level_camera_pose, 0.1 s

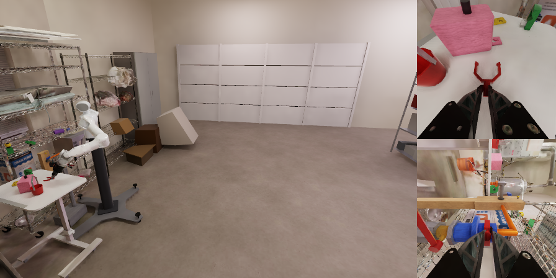R -1612 1067 2231, -47 0 -88, 0 -100 0, 12. L -1363 996 1661, -59 80 -12, -18 2 98, 12. Camera 1026, 0 35 94, 100 0 0
R097767808453500412500400500012 L159749665441580488482502598012

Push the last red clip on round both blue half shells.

R097767808453500412500400501000 L159747665440579488483502598000
